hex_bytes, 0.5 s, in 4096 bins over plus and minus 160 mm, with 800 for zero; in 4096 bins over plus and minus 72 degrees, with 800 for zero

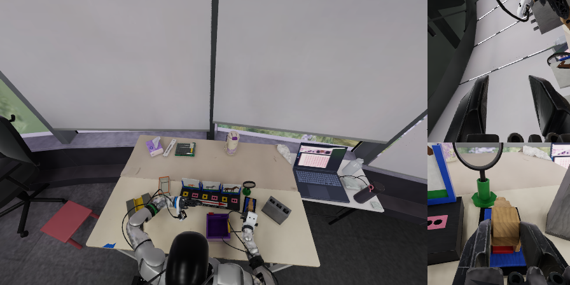R 238 957 364, 27 22 94, 96 0 -28, 26. L -48 838 349, 98 -18 -10, 20 85 48, 40. Camera 1019, 2 74 67, 100 -3 0

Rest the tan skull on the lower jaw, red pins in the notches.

7E480B8087F7809801FFF800800800800800800825
